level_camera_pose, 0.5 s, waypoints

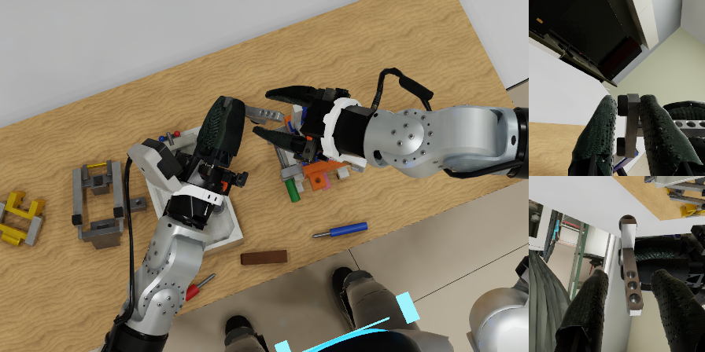R 6 677 253, -76 54 37, -33 17 -93, 33. L -39 698 267, 35 -20 92, 59 -71 -38, 16. Camera 951, 0 97 26, 100 0 0
R502669313424554537467517407033 L490675317535480592559429462016

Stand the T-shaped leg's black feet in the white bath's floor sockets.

R501669313424553538466518408032 L490675317535480592559429462000
